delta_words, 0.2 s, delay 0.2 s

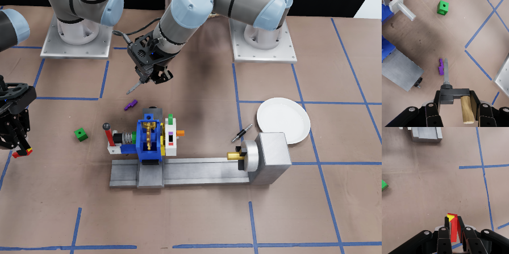R -394 653 291, 17 90 -40, -13 -38 -91, 16. L -104 612 522, -42 89 17, -61 -42 68, 45. Camera 792, 5 87 49, 100 -5 0

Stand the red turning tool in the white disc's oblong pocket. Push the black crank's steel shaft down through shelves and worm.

R right 13 up 20 away 5 tipnear 2 cw 11 tipright 7 close 16 L right 3 up 21 near 26 tipaway 8 ccw 10 tipright 5 close 40
